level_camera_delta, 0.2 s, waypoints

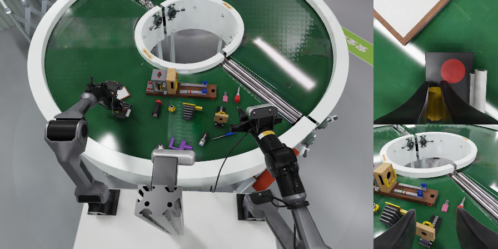R 203 630 390, -19 36 91, 98 -2 21, 42. L -313 888 558, 6 97 25, 98 -1 -20, 13. Camera 921, 1 88 47, 100 -1 0

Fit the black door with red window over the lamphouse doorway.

R500500500500500500501 L499490502501499500487
